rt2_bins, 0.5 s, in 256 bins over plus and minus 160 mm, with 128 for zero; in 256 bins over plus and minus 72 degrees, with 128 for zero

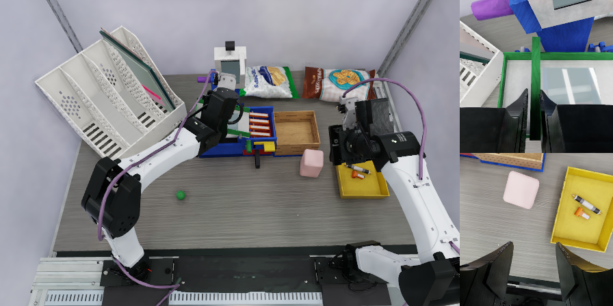R 269 -269 213, 55 9 -83, 16 -99 0, 49. L 436 87 201, 89 6 -46, -6 -97 -25, 10. Camera -140 21 964, 49 2 -87, -1 -100 -2

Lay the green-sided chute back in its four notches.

0 128 128 128 128 128 128 108 125 128 120 128 119 128 255
